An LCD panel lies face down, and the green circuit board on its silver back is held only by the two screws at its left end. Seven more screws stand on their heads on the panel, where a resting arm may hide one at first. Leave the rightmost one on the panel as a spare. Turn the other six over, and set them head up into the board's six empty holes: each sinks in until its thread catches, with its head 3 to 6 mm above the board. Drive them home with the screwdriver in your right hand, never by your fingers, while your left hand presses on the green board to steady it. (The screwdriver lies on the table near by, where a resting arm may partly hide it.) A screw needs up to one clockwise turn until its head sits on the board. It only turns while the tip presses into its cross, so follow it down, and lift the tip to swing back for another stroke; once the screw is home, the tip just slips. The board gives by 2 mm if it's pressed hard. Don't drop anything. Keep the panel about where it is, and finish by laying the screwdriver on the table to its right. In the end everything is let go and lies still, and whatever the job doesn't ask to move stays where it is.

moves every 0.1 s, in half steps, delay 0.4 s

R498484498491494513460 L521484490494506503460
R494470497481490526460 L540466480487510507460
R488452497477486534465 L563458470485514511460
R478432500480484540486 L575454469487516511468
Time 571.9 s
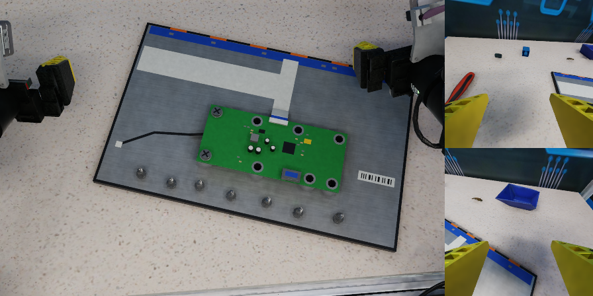C568 R567665360481548586596492526094 L438664349516541590599487489093

R471442493478484536493 L567474468485512511478
R466456481474484538500 L564492464479508512493
R464460476472484538500 L564492462479506512500
R466456479474484536500 L559482468485506511500
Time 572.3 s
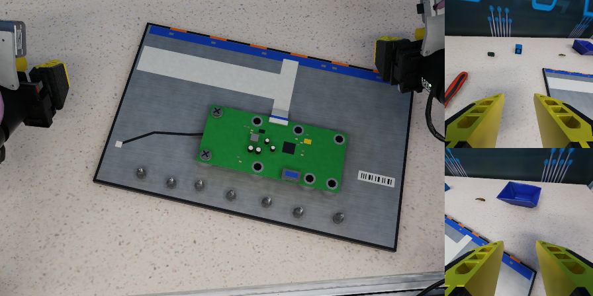C568 R568662360474552581596502529045 L446660345521545587598488483037

R462450480476484536500 L561478468487504509500
R458448478478484538500 L561480468487502509500
R460452476478486536500 L559480470487502507500
R458452476478486536500 L559478470487500507500
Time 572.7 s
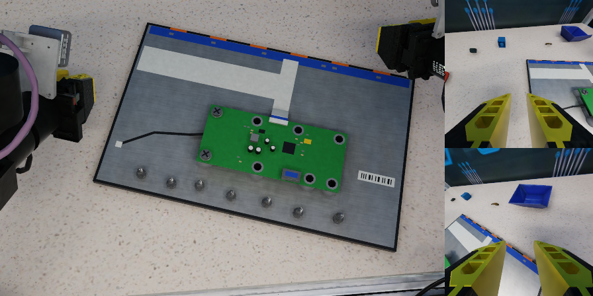C568 R564657359461556573592521534041 L459659339526555580596492474022

R456450478478486538500 L561478470487500505500
R458450478480486536500 L561478472489500505500
R454452477480486538500 L561484470487500505500
R450454475478486538500 L561492468485500509500
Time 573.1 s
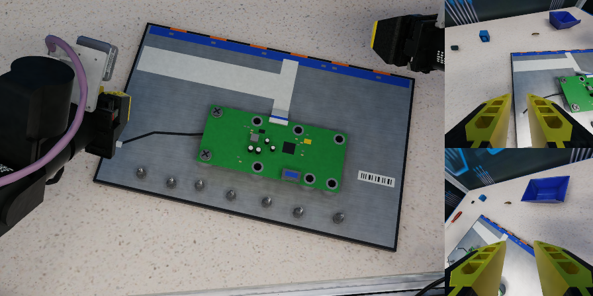C568 R559653356448557563585538536041 L470659332528562573594496468022

R452456477480486536500 L559498470485500509500
R450458477478486536500 L561498468485502509500
R444460475478482538500 L562498466483502508500
R444464475478482536500 L559496470485502509500
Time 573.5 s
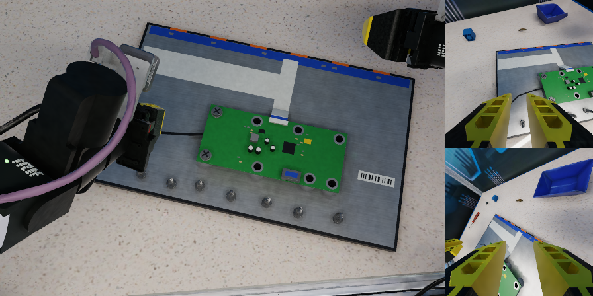C568 R554649353437554555576554535041 L482657327530567568593497462022

R442468476476482538500 L563498468485502509500
R442468478476482538500 L564500464485502511500
R443466483480482536500 L562502466485502511500
R443464483482482538500 L562502464485502511500
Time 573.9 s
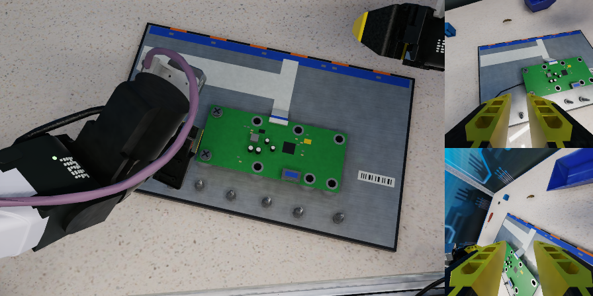C568 R549646350426549547566569531041 L494658321531573561590498456022

R441464482482482538500 L562504464485502511500
R446468481484482537500 L560506466485502511500
R444476477480482538500 L562508464485504511500
R446480473478482538500 L562510462485504513500
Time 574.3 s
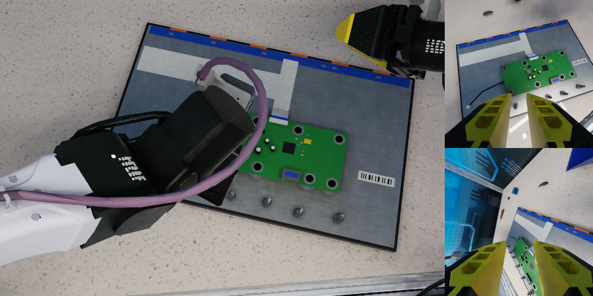C568 R542645347417542537552582525041 L506658315531579553587498451022

R448484473478482536500 L560510462485504511500
R452480477481482534500 L554512463483504510500
R458478482485484533500 L541514468483504510500
R464478482487484531500 L535514469483504510500
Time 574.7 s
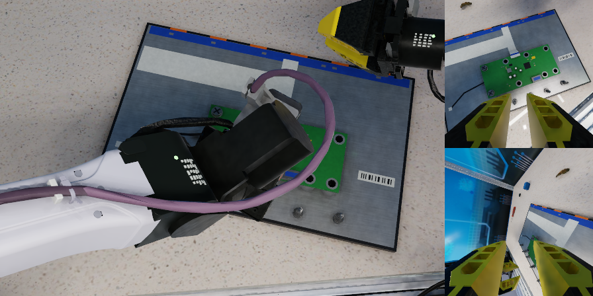C568 R535642346409531529537591519041 L518660310531583546585498447022

R469480483489486527500 L529514471485504509500
R477480484494488522500 L521512474487504507500
R479482486494488520500 L516512477487504507500
R481484486494488518500 L514512481487504507500
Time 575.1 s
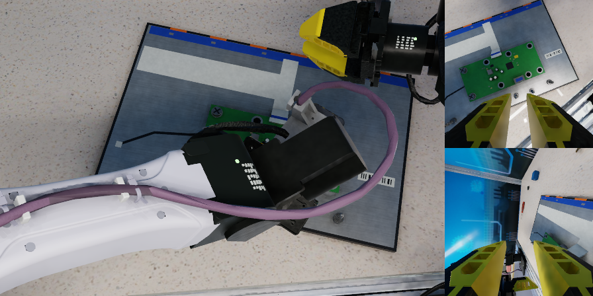C568 R529642344404520521522597510041 L527661306529587540583499444022

R481490484492486517500 L516514481487504507500
R482492482492486517500 L514514479487506507500
R482490482492488517500 L514514479487506509500
R484490482492488517500 L514514479489508509500
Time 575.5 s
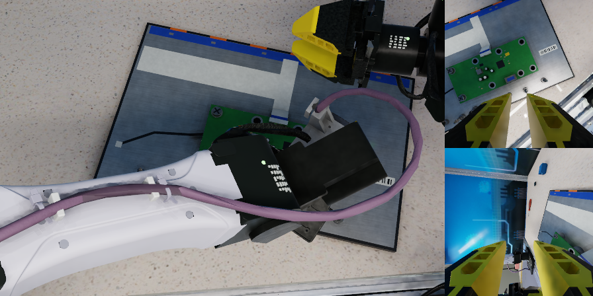C568 R526640343402511518512599506041 L530663303528589536581498442022

R487488485495490514500 L510510483491506507500
R491490485499490510500 L504508482493504505500
R493492485499492506500 L501504486493504505500
R493496485500492504500 L501504486493504505500
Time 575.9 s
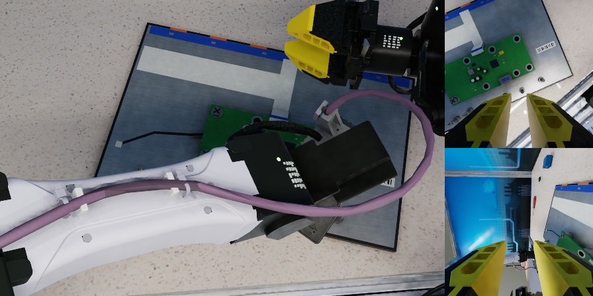C568 R524640343401504514505600501041 L533665302527591532580497441022

R493500487500494502500 L501504488495504506500
R493504487 L501504488495504506500
R493506487 L503502490496504504500
R493506487 L503502490496504504500
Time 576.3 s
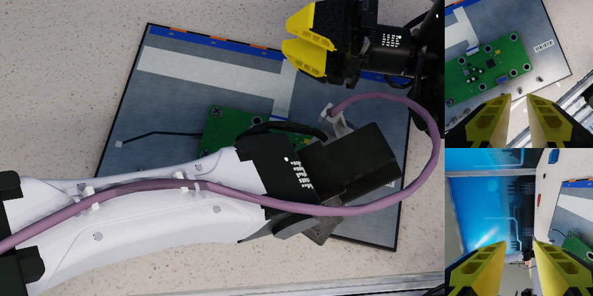C568 R524638343401500513500600500041 L533666302526592530580497440022

R495508487 L503502490496504504500
R495508487 L503502490495502506500
R495508487 L503502490495502506500
R495508489 L501502490
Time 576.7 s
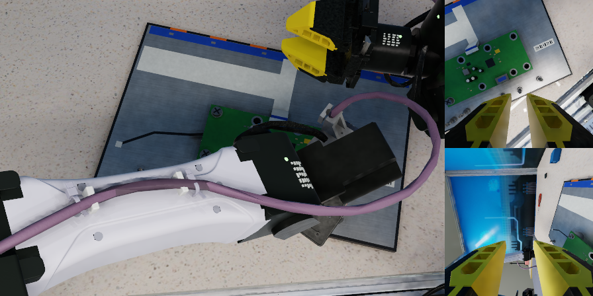C568 R523638343401499512499600501041 L533666301526592530580497440022

R495508489 L499504490
R495506489 L499504492
R495504489 L499504492
R495504491 L499504492
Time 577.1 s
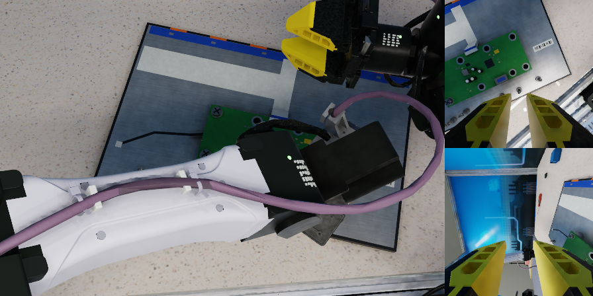C568 R523638343401499512499600501041 L534666301526592529580497440022

R495504491 L501504492
R497504492 L499504492
R497502492 L499502492
R497504492 L501504492
R497504492 L501504492
R497504492 L501504492
R497504492 L501502492
R497504492 L501502492
R497502494 L501502492
R496502496 L499502494
L501502494
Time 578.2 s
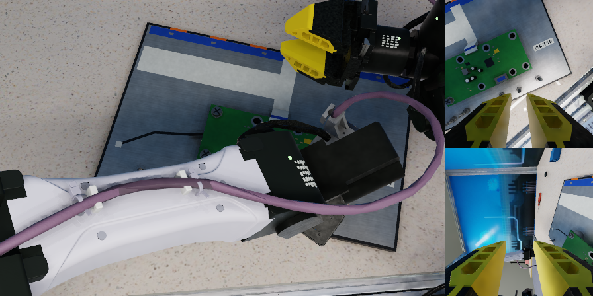C568 R523638342401499512499600500041 L534666301526592529580497440022

L499502494
L501502494
L501502494
L506512497498502500500
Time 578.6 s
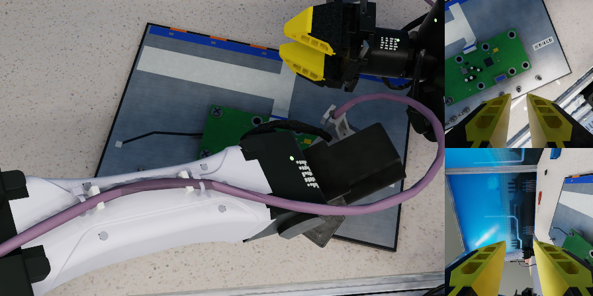C568 R523639341401499510499600500041 L534666301525592529579497439022

L514522497
L514534497496502502500
L514540497496502504500
L514538497496502504500
L512532497496502502500
L514518499
L514514501500502498500
L514514501500502500500
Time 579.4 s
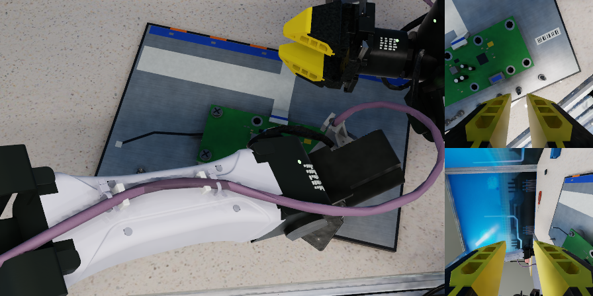C568 R523639341401499510499600500041 L533672300521594526579499439022

L512518501
L510518499500502502500
L510510501
L510504501
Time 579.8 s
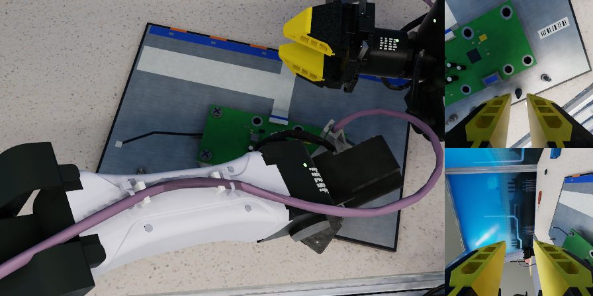C568 R523639341401499510499600500041 L533676300519595524579499439022

L506500501500500500500
L500498500500500502500
hold
hold
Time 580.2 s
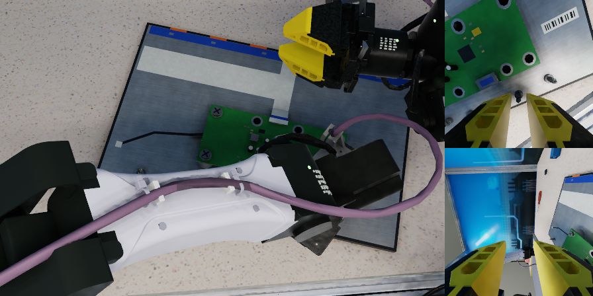C568 R523639341401499510499600500041 L533679300517596523579501439022

hold
hold
hold
hold
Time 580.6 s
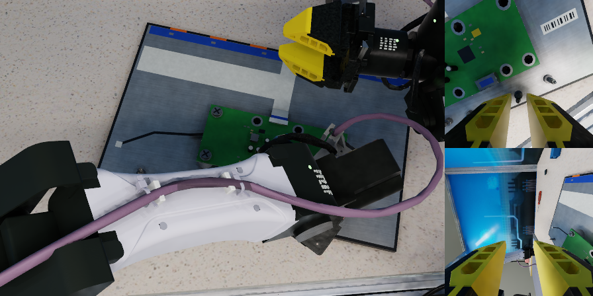C568 R523639341401499510499600500041 L533678300518596524579500439022

L496504500
L496504500
hold
hold
hold
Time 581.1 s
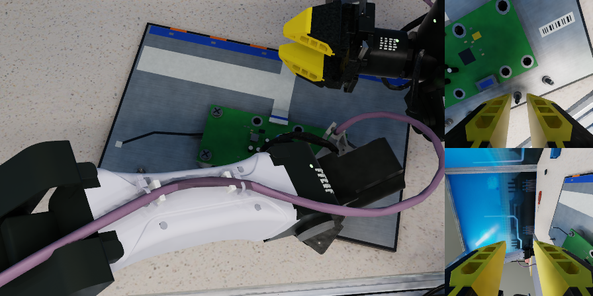C568 R523639341401499510499600500041 L534678300518595524579500439022

R498500502 L498500500500500500478
R496500502 L498500500500500500478
R494500501 L498498500500500500494
R492500503 L498494500500500500495
R491498505 L496476502495496487495
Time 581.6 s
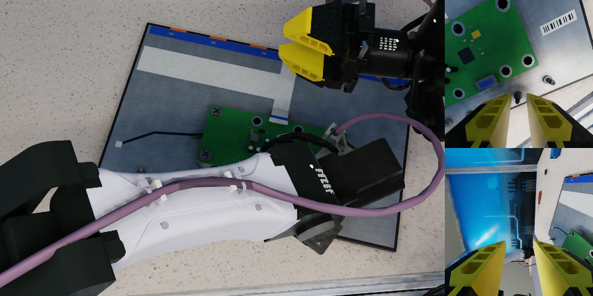C568 R523639341401499510499600500041 L534678300518596523579500439014

R489498507 L494458503489492471495
R489496509 L487436509484488458495
R489494511 L482414516483484448495
R491494513 L489400533484480440495
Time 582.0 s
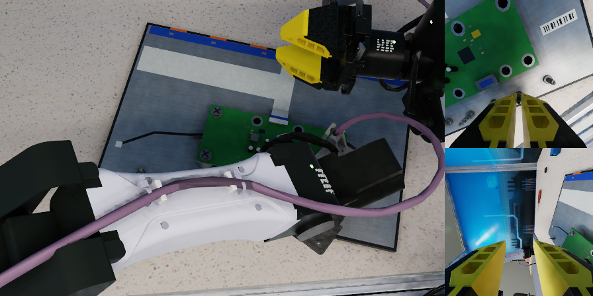C568 R522639340400499509499600499041 L534678300517596523579501439006

R491492515 L492400537484480436495
R490492519502506502500 L488410539484482436495
R490490519504506502500 L486418541484484436495
R490488521504506502500 L486422545484486434495
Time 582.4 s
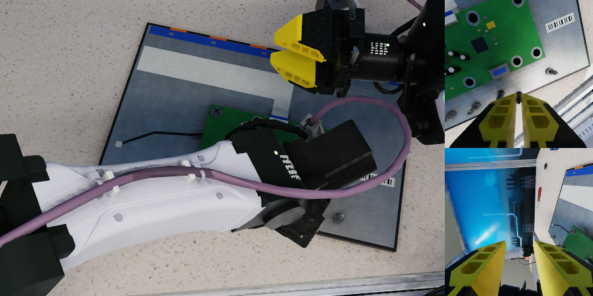C568 R520640339400500507500600498041 L529673300527595517581487443006

R488484521506506503500 L485420547484486432495
R488482523506506503500 L485418549486488432495
R488482525508508503500 L485416551488488433495
R487482527508508503500 L485416551489490431495
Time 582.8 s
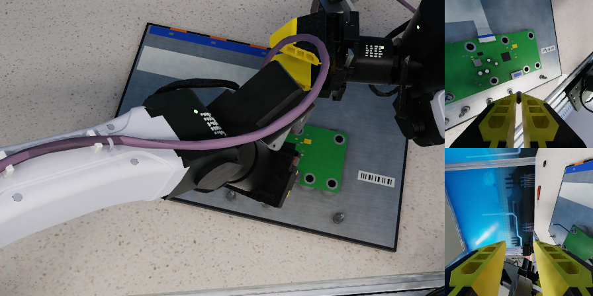C568 R519641339400500506500600497041 L524664307547587513581463455006

R488482525508508503500 L481418550491490431495
R488482525508506503500 L479420552491490431495
R488480525508506503500 L479416552493492431495
R487480527508508503500 L479414554495492431495
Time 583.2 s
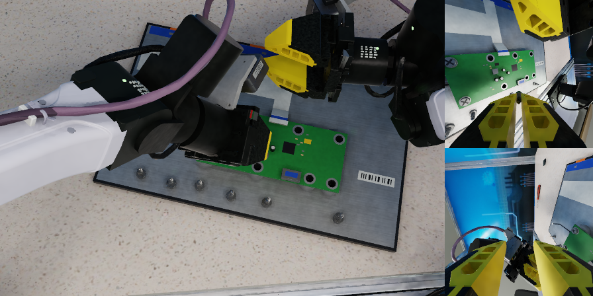C568 R517642338400500506500600496041 L518659316565575511574440468006

R488482525508508503500 L477420554495492431495
R488482525506508503500 L477430552494494435495
R488484525506508503500 L479444548494496441495
R490482525508506505500 L484452537497498451495
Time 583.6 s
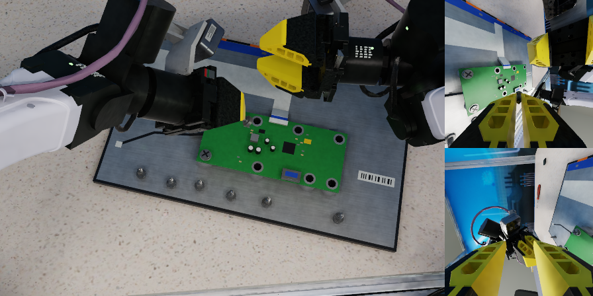C568 R516642338400500505500600496041 L512654325581557513558421482006

R490482525508506503500 L489452529498498456495
R492480525508506503500 L490452523502500460495
R492478523508508503500 L490456521501500464495
R492480523508508503500 L486462517503500468495
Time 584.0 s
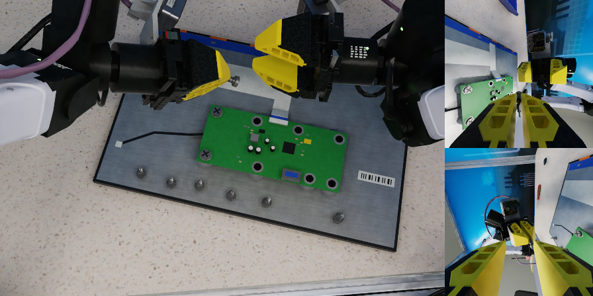C568 R515642338400500505500600496041 L507648335592535518537407493006

R494480524506508503500 L489466511505500472495
R494480524506506503500 L493468507503498472495
R494480524506506503500 L499470506501496470495
R494480524506506503500 L501470506499496466495
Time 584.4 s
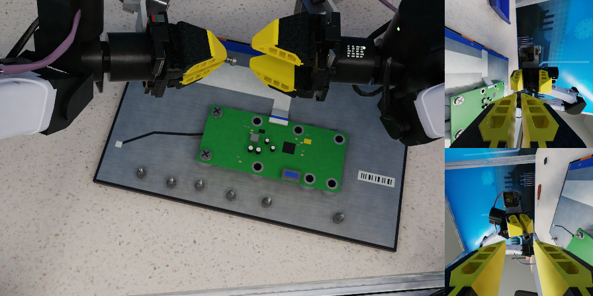C568 R514642339400500505500600496041 L507645340596522520522403498006

R494482522506506503500 L502470504503496470495
R494484522506506503500 L498466500506496476495
R494482524506506503500 L494464495510498483495
R496482524506508503500 L493466493511498489495
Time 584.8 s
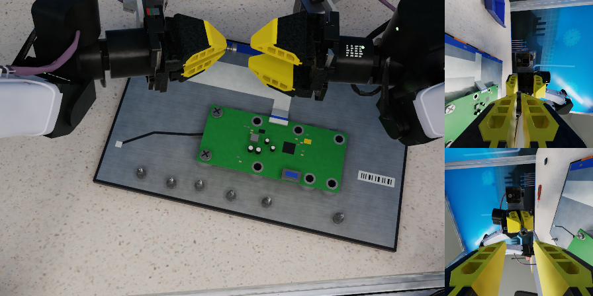C568 R513642339400500505500600497041 L507644343597512522512401503006

R496482524506508503500 L493476493509498493495
R496482522506506503500 L493484493509498495495
R496482522506506503500 L493484493509498495495
R496482522506506503500 L493484491509498495495
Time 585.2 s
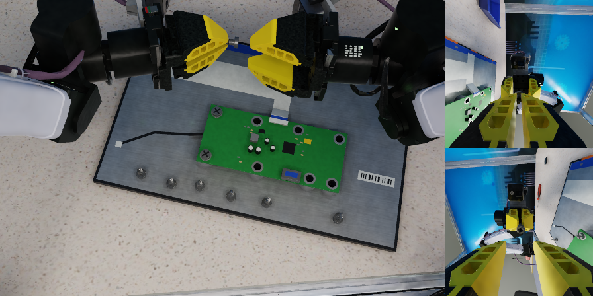C568 R513642339400500505500600496041 L507643345597504524503400505006

R496482522506506503500 L493484491509498495495
R496482522506506503500 L493484491509498495495
R496482522506506503500 L493484493509498495495
R496484520506506503500 L493484493509498495495
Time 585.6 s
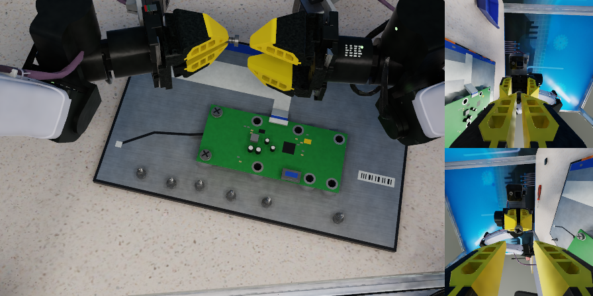C568 R513642339400500506500600496041 L507642345597503524502400505006

R499492512 L493484493509498495495
R499498506 L493484493509498495495
L493486493509498495495
L492484495509498495495
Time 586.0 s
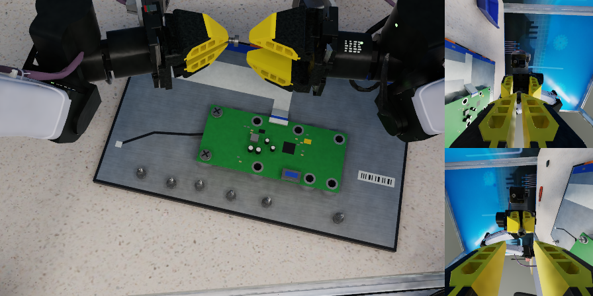C568 R513640341400499507499600498041 L507642345597503524502400505006

L494484497508500497495
L496484498508500497495
L496486498506500497495
L498486498506500497495
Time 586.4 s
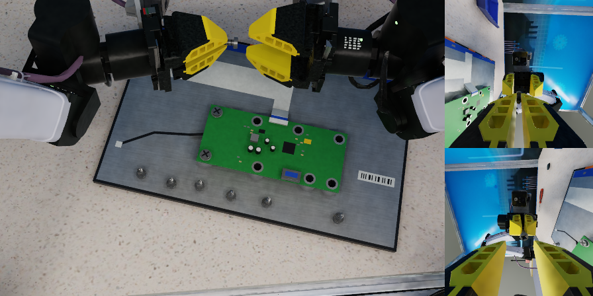C568 R513640341400499508498600499041 L507642344597502524501400505006

L496488498506500499495
L496488498506500499495
L496488498506500499495
L498488498506500499495
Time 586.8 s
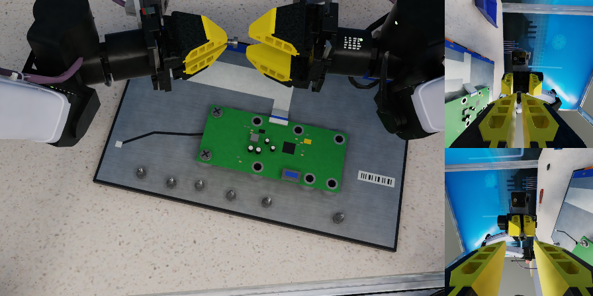C568 R513640342400498508498600499041 L507642344597502524501400504006

L498490498506500499495
L496488498506500499495
R496498498 L500486496508500497495
R494500495500498500500 L505482492510502497495
R495500493 L505480490510502497495
R493500493500496500500 L509482489510504497495
R493500491 L513484485510504497495
R495500493 L513484485510504497495
R496500496 L509484489508504497495
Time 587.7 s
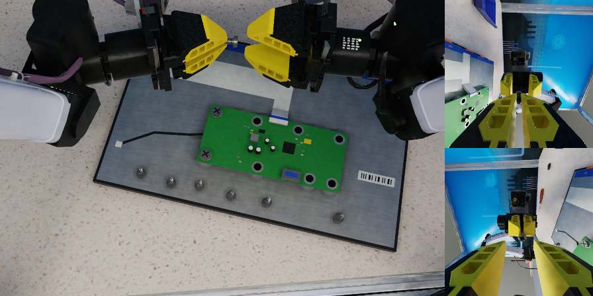C568 R512640341400498508498600499041 L507642344597501524500400503006

L503486492508502497495
R500500498 L502488496506500499495
R502502498 L502492498502500498495
L502492498
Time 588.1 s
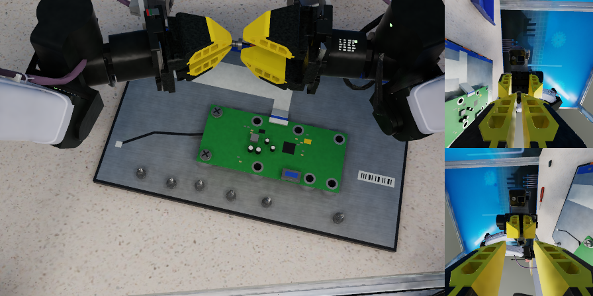C568 R511640340400498506498600500041 L508641343597501522500400502006

L502492498
L502492498
L502492496
L502492496
L502492496
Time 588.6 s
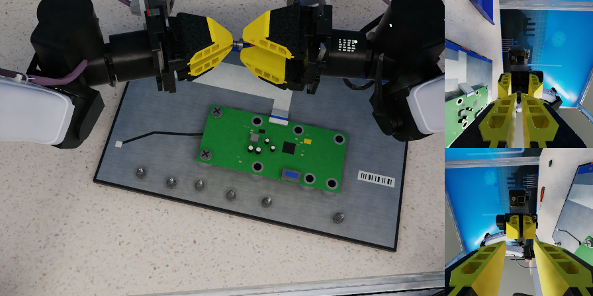C568 R511640340400498506498600500041 L509641343598501522500400502006

L502492498
L502492498
L502492498
L500492498
L500492498
L500492498
L500492498
L500492498
L500494498
L500494498
L500494498
L500496498
hold
L500496498
hold
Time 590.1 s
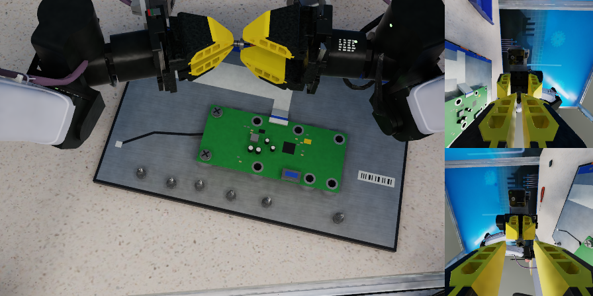C568 R511640340400498506498600500041 L509641342598500522500400502006

hold
L498496500
L498496500
L498496500
R500500500498500500460 L498496500
R500500500498500500460 L498496500
R500500500500500500481 L498496500
R500500500500500500488 L498496500
R500500500500500500488 L498496500
R500500500500500500488 L498496500
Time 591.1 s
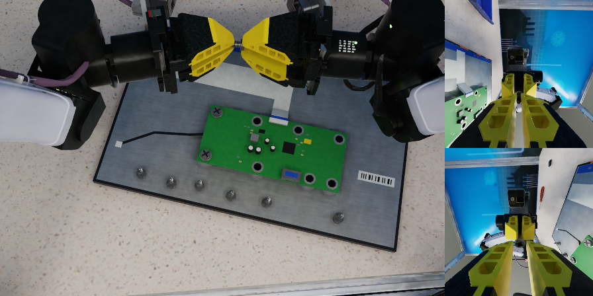C568 R511640340400498506498600499016 L509641342598500522500400502006

L498496500502500500517
L498496500502500500517
L500496500502500500513
L500496500
L500494500
L500494502
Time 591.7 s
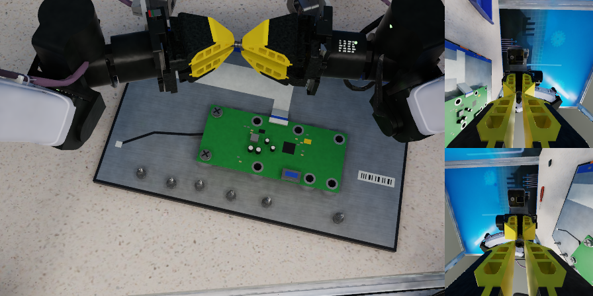C568 R511640340400498506498600499013 L509641342598500522500400502015

R514502499495504485490 L485498492509504515500
R528504499491506469490 L469502483515508530500
R543502492488508457490 L469512463520512542500
R557504491489510449490 L471528447521516550500
R559520490485512444490 L488552435517518554500
R560530484481512442490 L503572428513518557500
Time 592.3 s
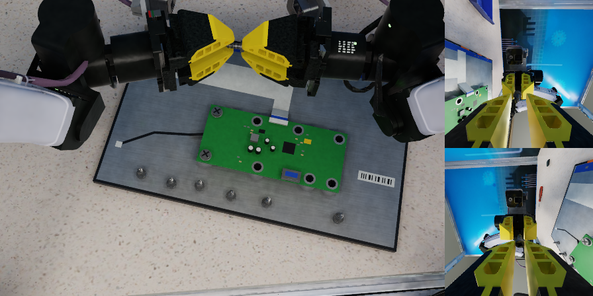C568 R511641340400501506501600497013 L509640342598502522502400500021

R563534474482510440490 L513574431512516559500
R565530470482510440490 L523566430516516560500
R565524468484508440490 L524556438521516558500
R566522464486508440490 L523548446523514556500
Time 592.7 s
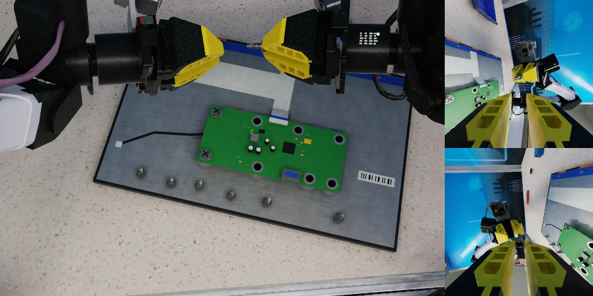C568 R518640339403522512521597493013 L505640335596519519522404486021

R564520462488508441490 L523546452523514556500
R564518460487508443490 L523546454523512556500
R562518462487508443490 L522544458524512559500
R560516462489508443490 L522542458525510557500
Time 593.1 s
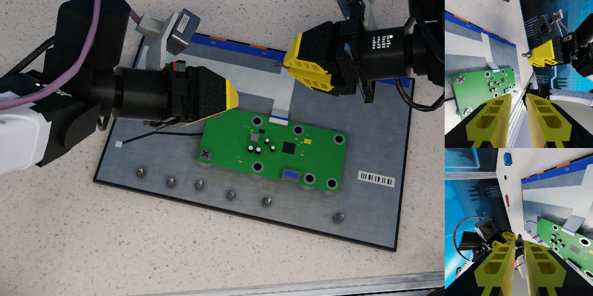C568 R526646337414549514546587481013 L510649323589543514545414475022

R554518461489506443490 L522540464525510557500
R550518461489506443490 L519544466525510557500
R547520466489506445490 L517550471524510559500
R543520472489508449490 L512560475521508556500
